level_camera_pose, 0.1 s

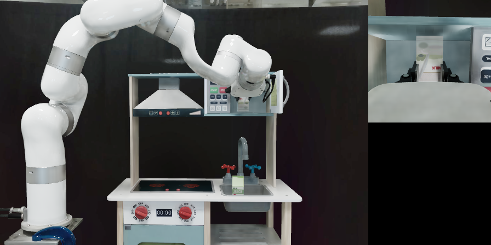R 206 -44 1162, 3 29 96, -100 1 3, 31. Camera 269, 0 4 100, 100 1 0
R551489541503529596400501503031

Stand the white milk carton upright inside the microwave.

R552490541503529596400501503027
